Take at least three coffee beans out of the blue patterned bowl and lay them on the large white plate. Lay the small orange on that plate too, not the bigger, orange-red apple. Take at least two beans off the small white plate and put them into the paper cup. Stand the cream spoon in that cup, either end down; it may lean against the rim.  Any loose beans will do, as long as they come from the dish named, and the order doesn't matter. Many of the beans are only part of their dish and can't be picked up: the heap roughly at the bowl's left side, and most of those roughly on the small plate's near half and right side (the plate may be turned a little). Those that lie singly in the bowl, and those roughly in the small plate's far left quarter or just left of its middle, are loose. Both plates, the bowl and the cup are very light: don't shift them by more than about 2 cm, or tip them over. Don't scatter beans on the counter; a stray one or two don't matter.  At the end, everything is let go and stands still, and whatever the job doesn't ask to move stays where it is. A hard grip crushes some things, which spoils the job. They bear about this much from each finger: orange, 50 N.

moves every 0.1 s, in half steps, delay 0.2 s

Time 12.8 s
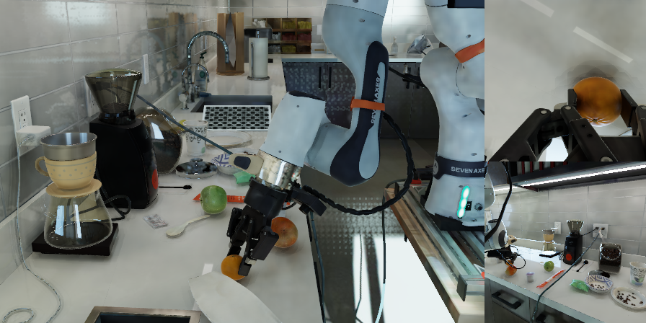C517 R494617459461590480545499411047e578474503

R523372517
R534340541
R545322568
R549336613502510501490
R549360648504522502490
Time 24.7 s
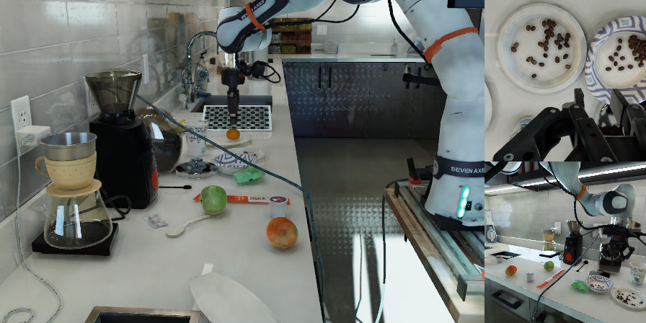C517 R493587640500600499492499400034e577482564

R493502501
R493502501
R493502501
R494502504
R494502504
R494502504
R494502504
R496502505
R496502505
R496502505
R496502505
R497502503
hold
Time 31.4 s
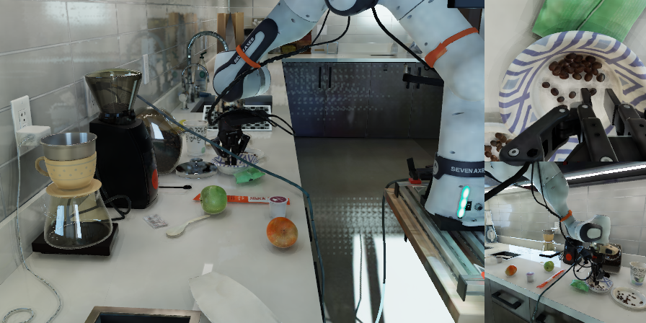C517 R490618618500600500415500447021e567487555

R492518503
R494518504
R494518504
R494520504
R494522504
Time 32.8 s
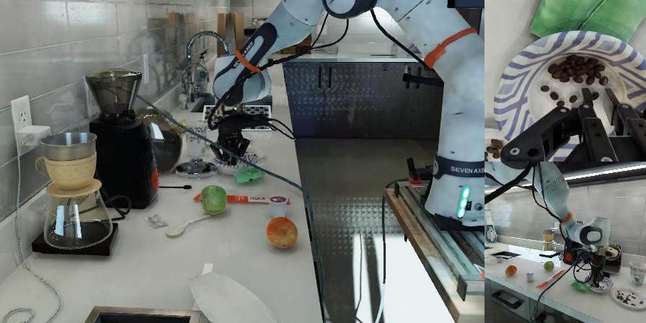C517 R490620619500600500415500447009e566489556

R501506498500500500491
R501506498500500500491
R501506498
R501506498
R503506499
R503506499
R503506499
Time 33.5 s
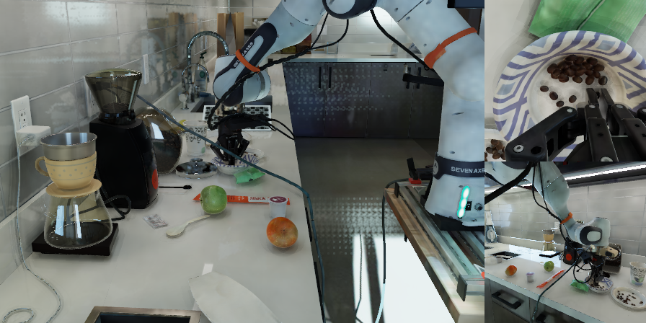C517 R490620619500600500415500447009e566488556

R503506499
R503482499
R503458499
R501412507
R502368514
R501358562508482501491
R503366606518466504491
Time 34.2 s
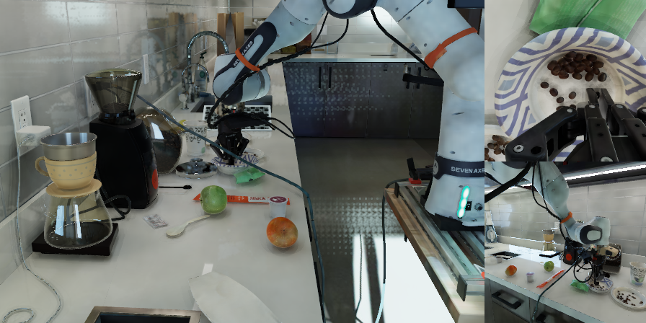C517 R489616620499600501415500447009e567487556

R508406650528454506491
R511444673531450505491
R507470689534448506491
R497482695535446505491
R487488698536446507491
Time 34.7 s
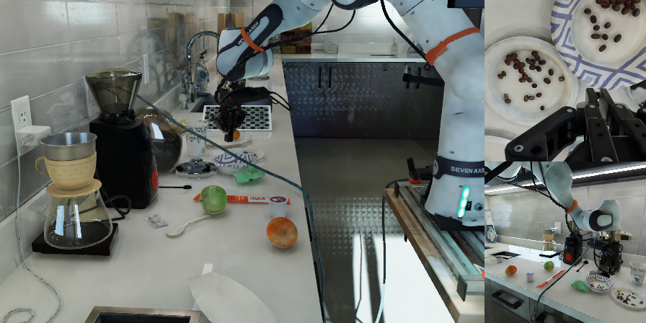C517 R489600644491598515430505429009e571485560

R479488696536444507491
R477488697535444509491
R474484698535444509491
R474496679534450508491
R472506658531454509491
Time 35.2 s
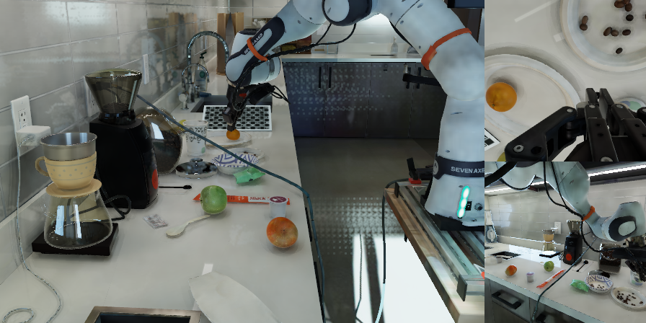C517 R489599678479593531456519412009e572496573

R471526621524468506491
R469540591515480505491
R469546565510488502491
R468546547507492503491
R476536535505494502491
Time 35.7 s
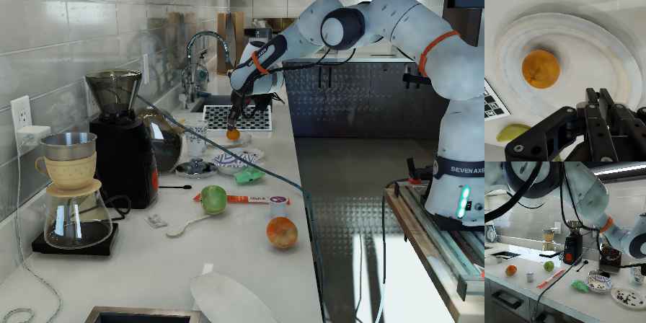C517 R488607697470588537471528409009e575512585

R483526530504496502491
R488516527
R491512525
R495500522
R497490521
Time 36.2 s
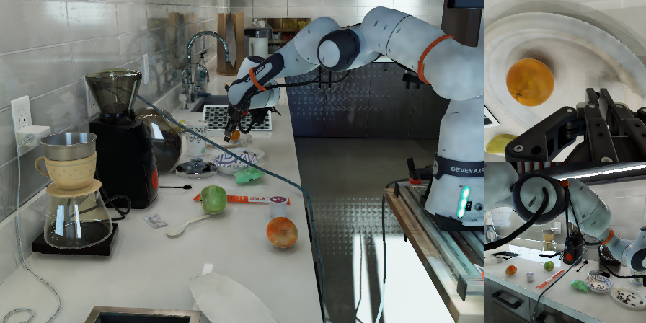C517 R485617699469587537472529408009e574524587

R498482519502498501514
R499478517502498501514
R500478515502498501514
R500480515502498501506
R501484512
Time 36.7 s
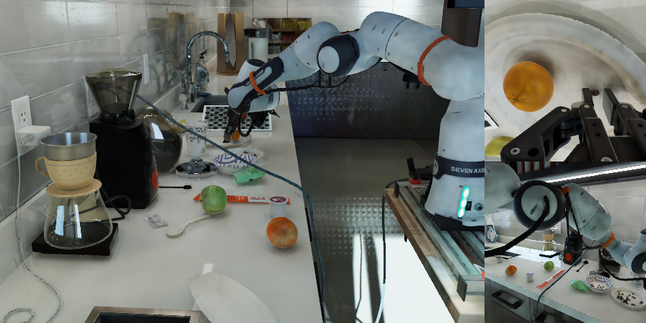C517 R484618700468587538472530409023e574527588

R501490507
R501496503
hold
hold
hold
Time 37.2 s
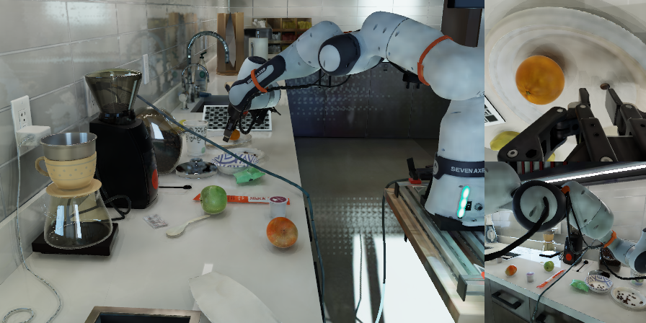C517 R485616702468586538473530409024e575527589

hold
hold
hold
hold
hold
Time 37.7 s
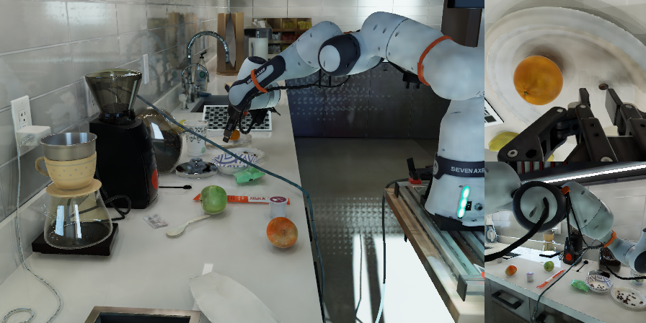C517 R485616702468587538473530409024e575525589

R504476495
R507454490
R514414469
R523380449
R525392393491482485500
R527416344485464474500
R529458301479450464500
R528486278476444459500
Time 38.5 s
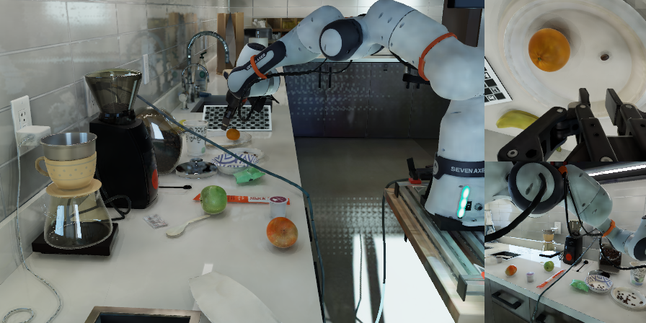C517 R483601696467587536480531407024e575513585

R530504273476444459500
R532508278478444460500
R532508283480444461500
R533504290482442461500
R534506303481444463500
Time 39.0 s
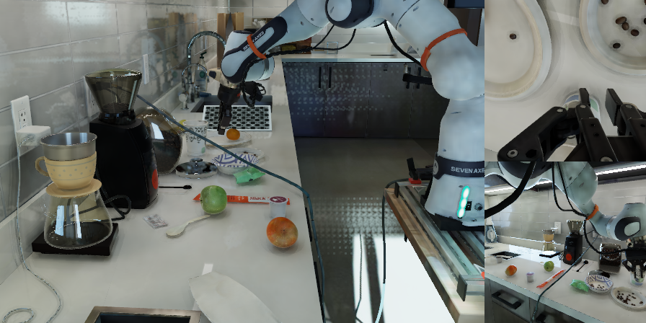C517 R480602659481597514520518404024e575496576

R537508317482446466500
R542522355487460475500
R549534388491472481500
R554544423496484489500
R557550444497492492500
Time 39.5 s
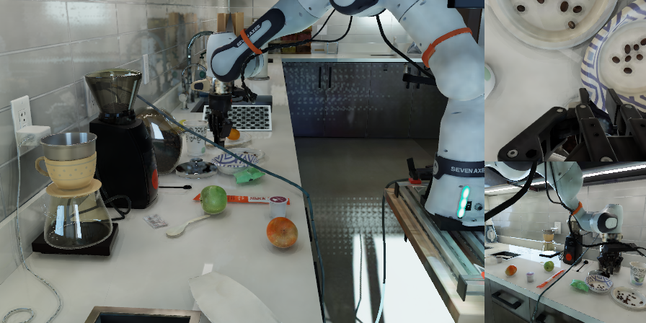C517 R481606629497600501550502414024e573490569

R547530464
R534512478
R524498486
R517490490
R517488490
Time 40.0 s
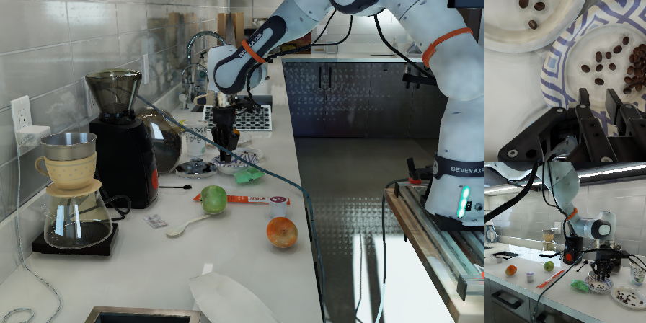C517 R486614623502600498553498415024e573489568

R517488490
R520492489
R523498488
R520506489
R516510494
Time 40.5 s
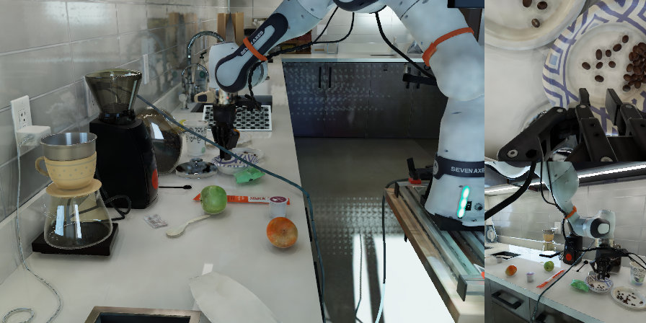C517 R486611623500600500553500415024e574487567

R508510497
R502506501
R497502503
R495500502
R493500501
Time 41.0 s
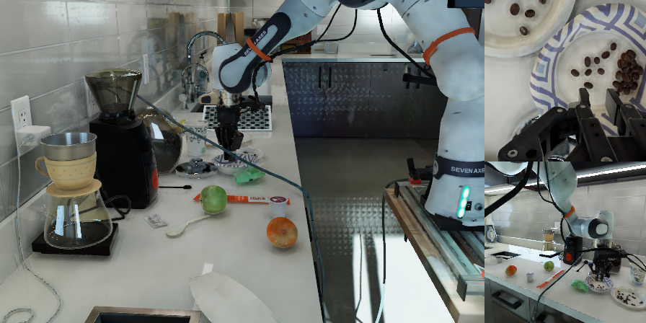C517 R489612622501600499553499415024e575486567

R493500501
R493500501
R493500501
R493500501
R495500502
R497502503
R497502503
R499504502
R498504499
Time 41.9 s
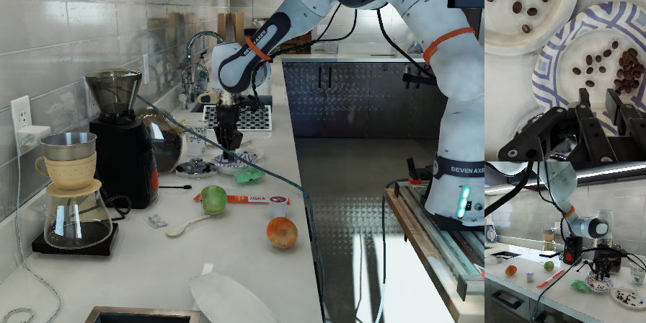C517 R488612622500600500553500415024e575486567

R498504499
R498504499
R498510499
R500516500
R500518500
R500520500
R497520501
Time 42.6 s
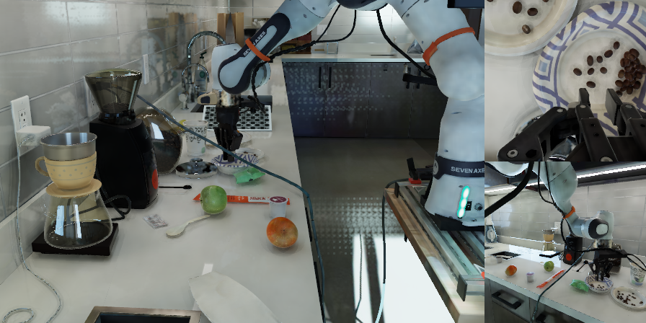C517 R489613622501600500553499415024e574487567

R497516501
R495518502
R495518502
R494516504
R494518504
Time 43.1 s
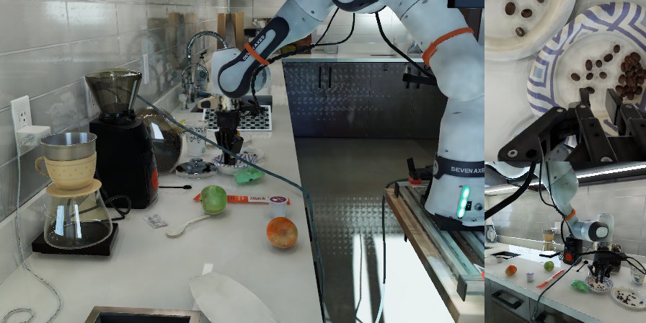C517 R489616622502600499553498415024e573488568

R494520504
R492518503
R492518503
R492516503
R494516504
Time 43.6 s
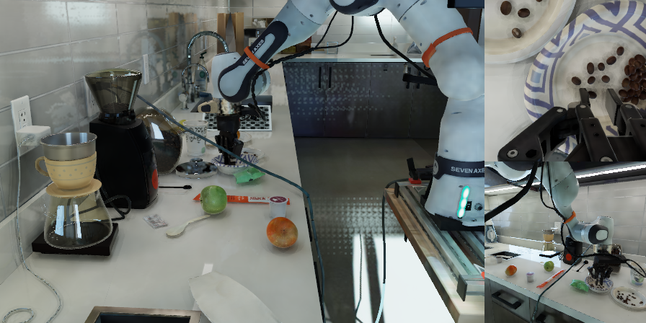C517 R489619622502600499553498415024e572490568

R494516504
R494520504
R494524504
R495528502
R500500500500500500500
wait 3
R500504500500500500477
R500506500500500500477
R501508498500500500479
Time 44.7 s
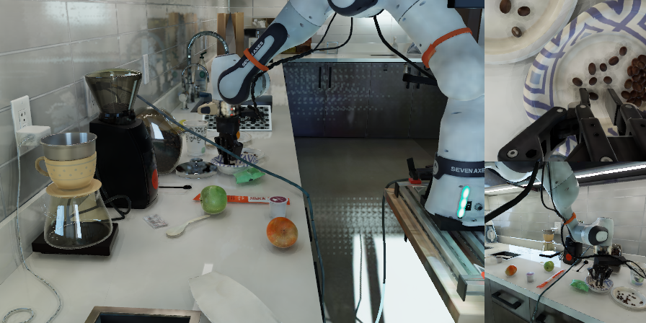C517 R489620622502600499553498415022e572490568

R501508498500500500490
R501508498500500500490
R501506498500500500490
R501506498
R501506498
R501506498
R501506498
R501506498
R501506498
R501484498
R501462498
R500418504
R502374510
R504360554503516508490
R508362595507530514490
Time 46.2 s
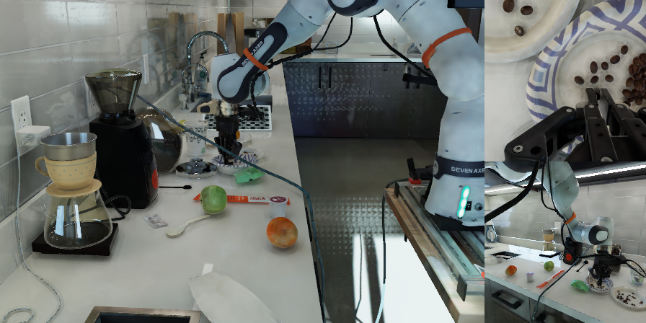C517 R488617623502600499553499415010e573489568

R514398637510544522490
R519436661511552525490
R511464673512556527490
R503478678514558528490
R493486680513560530490
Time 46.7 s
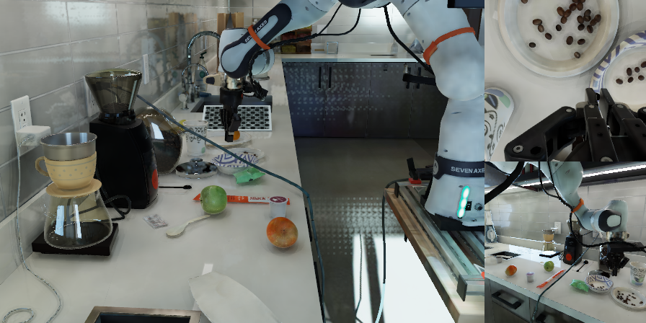C517 R490600646490599507532510406010e577487570

R485488683513558530490
R483488683515558531490
R482486684515558531490
R479500661514550528490
R479514637511544525490
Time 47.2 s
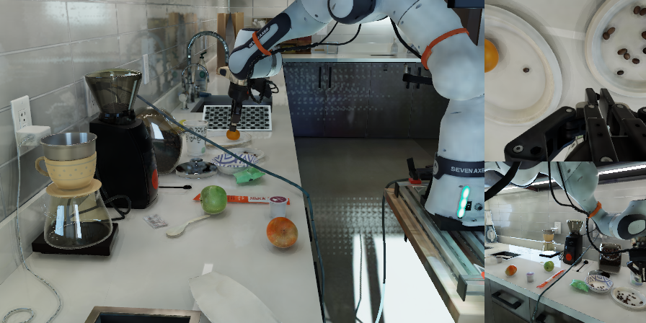C517 R491600678479595522496521402010e577497579

R476532603507530518490
R476544579505520513490
R476546559504512511490
R481546548503508508490
R486534537501506507490
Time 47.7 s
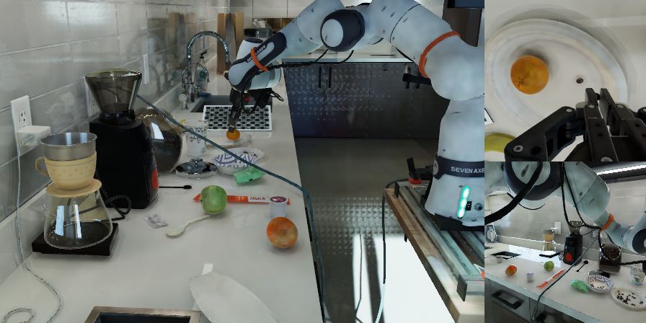C517 R489608694476593529478524405010e575513585

R491524531501506507490
R495516526501506507490
R498510525499506506490
R498500523499508506490
R499490522499508506490
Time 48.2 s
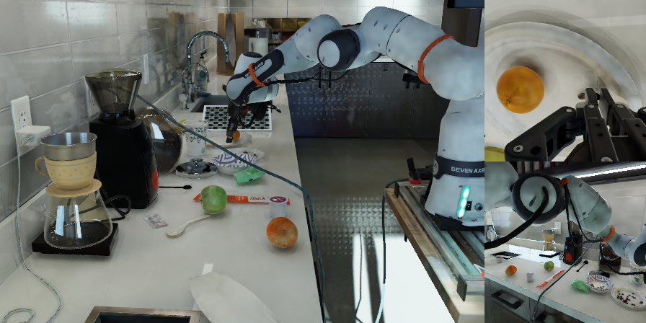C517 R487618696476592530478525406010e574524587

R502484521499506506514
R503482519499506506507
R504482517500506504507
R504484515498506504500
R503486512498506504500
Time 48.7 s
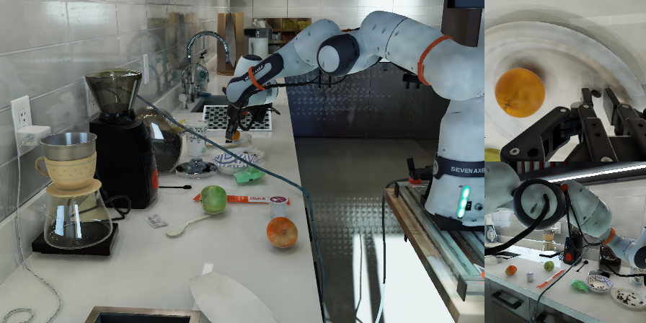C517 R487618697475592531477526406017e574527588

R503490508
R501494503
hold
R498500495
R500500496
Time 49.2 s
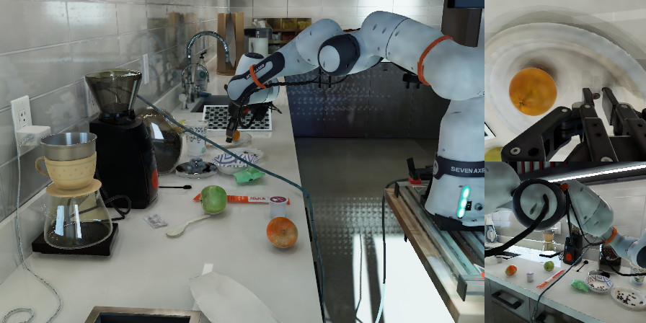C517 R487616699474591531474525407017e575527589

hold
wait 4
R504480495
R508458491
R514422478
R521390461
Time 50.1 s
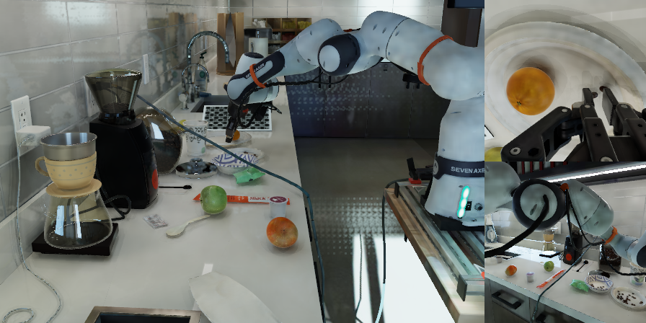C517 R487616699474591531474524407017e575524588

R523394414491516496500
R522408370482532492500
R520448330473548488500
R524478307468556484500
R528498303466560483500
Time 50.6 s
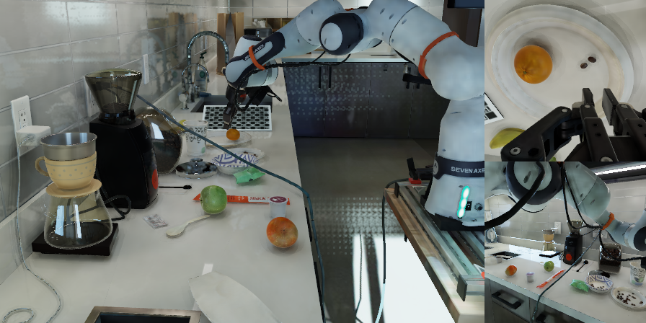C517 R485600688477593528464519409017e573510582

R530504308467564486500
R531504315467564486500
R530502319466566487500
R530504332468562488500
R530510347469560491500
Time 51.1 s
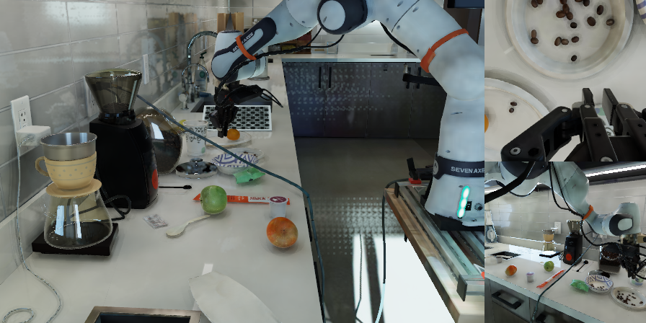C517 R483603654494599513434505425017e568497568

R537522381479546493500
R543532407486532496500
R548540436493518497500
R547542453496512500500
R538526473499508502500
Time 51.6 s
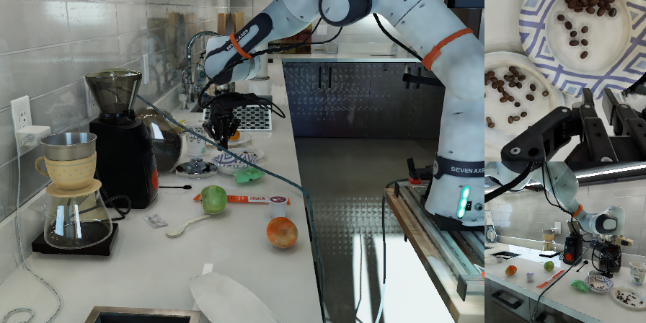C517 R485609632501600500417501444017e566493562

R530508482500506504500
R520492489500504504500
R513484490500504504500
R513482490
R513484490
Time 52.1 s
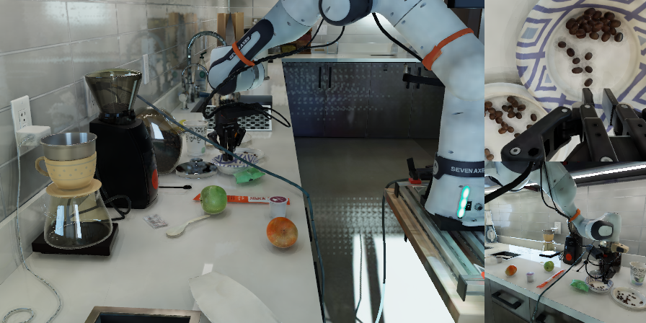C517 R488614630502600499416501445017e566492561

R515490491
R517496490
R514504493
R508508497
R503508499
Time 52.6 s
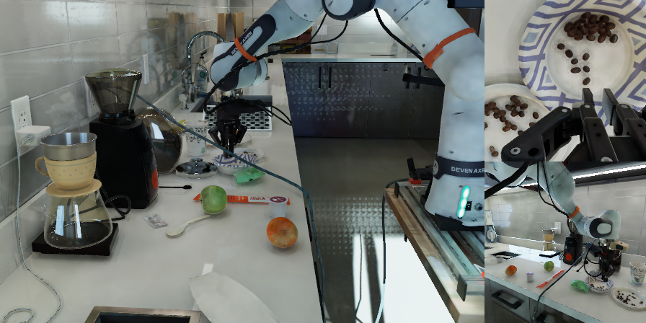C517 R489611628500600500415500447017e567489559

R498506504
R496502505
R496500505
R496500505
R494500504
R494502504
R494502504
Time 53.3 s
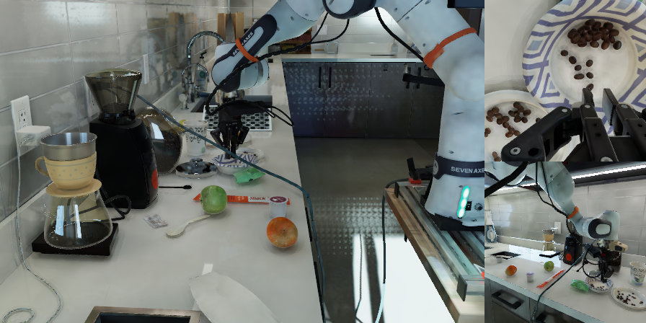C517 R490612628500600499415500447017e568488559

R494502504
R494502504
R497502503
R497504501
R499506502
R499506502
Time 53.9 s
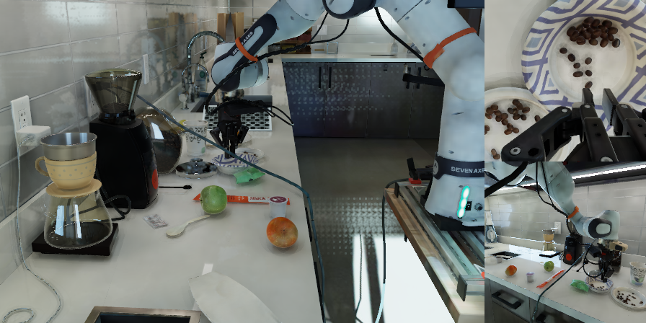C517 R489612628500600500416500446017e568489559

R499504502
hold
hold
hold
R503504499
R503510499
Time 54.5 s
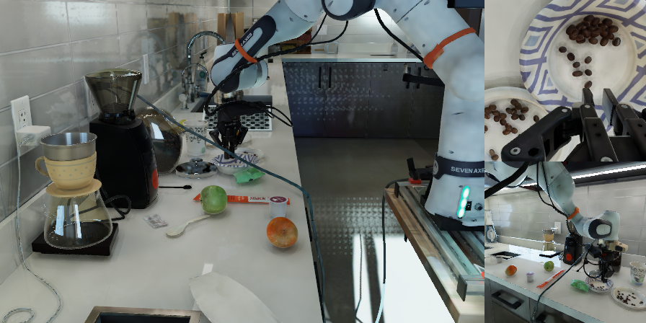C517 R489613629500600500416500446017e567489559

R503514499
R500518500
R499520502
R497518501
R497518503
R497518503
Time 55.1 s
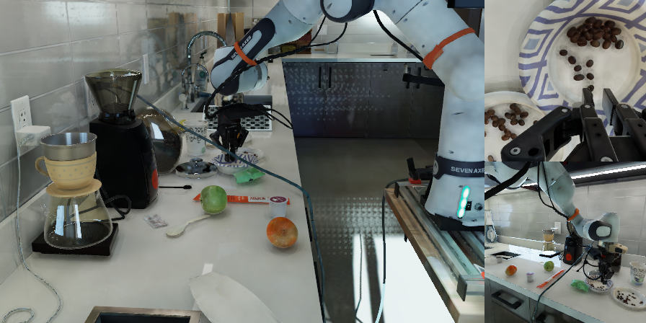C517 R490615628501600499415500447017e566491560

R495516502
R494518504
R494518504
R494518504
R494518504
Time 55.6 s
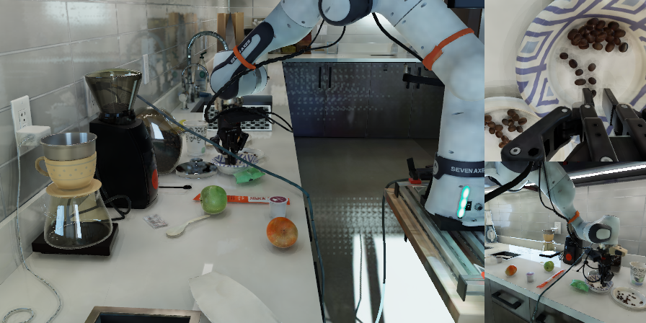C517 R490618628502600499415501447017e565492560

R495516502
R495516502
R495516502
R495520502
R495524502
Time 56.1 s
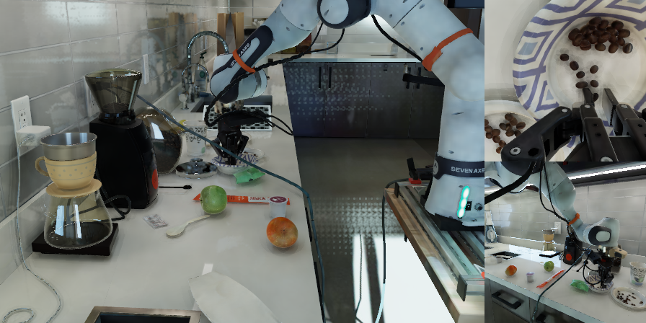C517 R490620628501600499415501447017e565494560

R495528502
R495534502
R500500500500500500500
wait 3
R500504500500500500483
R500506500500500500483
R501506498500500500485
R501506498500500500493
R501506498500500500493
R501506498500500500493
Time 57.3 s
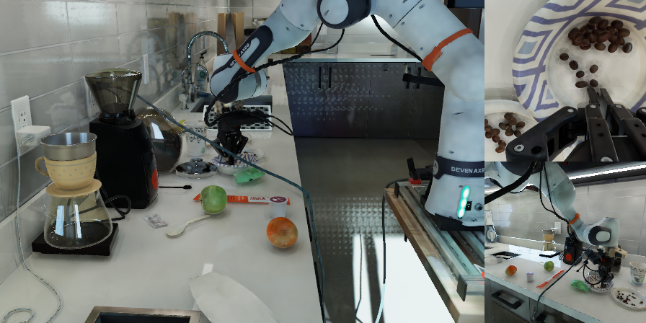C517 R490620628501600499415500447008e565493560

R501506498
R501506498
R501506498
R503506499
R503506499
R503506499
R503486499
R501464498
R501422503
R501382507
R503368547509494504493
R505368588518490510493
R505406627525484513493
R506444651528480517493
R498472668533478519493
